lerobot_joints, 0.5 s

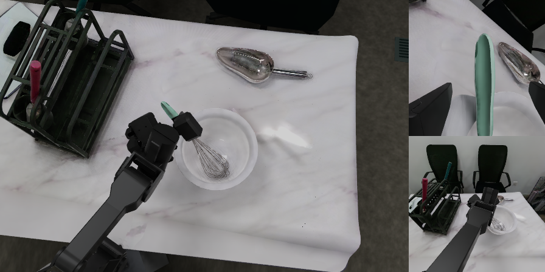R joints -56 72 53 -20 -17 -55, 276 251 195, 44 67 -60, 84 -9 53, 67. Camera 242 -52 1156, 10 24 -97, 93 -37 0
{"j1.pos": -55.6, "j2.pos": 71.7, "j3.pos": 52.6, "j4.pos": -19.7, "j5.pos": -17.5, "j6.pos": -54.8, "grip.pos": 78}

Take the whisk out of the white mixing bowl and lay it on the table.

{"j1.pos": -54.0, "j2.pos": 79.5, "j3.pos": 53.2, "j4.pos": -13.5, "j5.pos": -17.4, "j6.pos": -54.8, "grip.pos": 79}
